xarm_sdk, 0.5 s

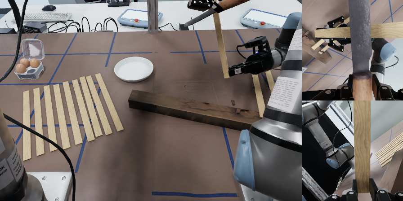R 423 -261 149, -46 89 6, 68 39 -61, 23. L 466 -195 366, 0 -79 -61, 74 -41 53, 30. Camera -149 -14 601, 70 3 -71, 2 -100 -3
right.set_servo_cartesian([422.8, -261.0, 149.5, -84.6, -51.9, 23.1])
right.set_gripper_position(223)
left.set_servo_cartesian([465.6, -195.2, 366.3, 139.1, 36.2, 33.9])
left.set_gripper_position(289)

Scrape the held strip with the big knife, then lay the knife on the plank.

right.set_servo_cartesian([422.9, -261.0, 149.5, -84.6, -51.8, 23.1])
right.set_gripper_position(0)
left.set_servo_cartesian([400.6, -142.2, 234.8, 165.5, 20.2, 60.2])
left.set_gripper_position(2)
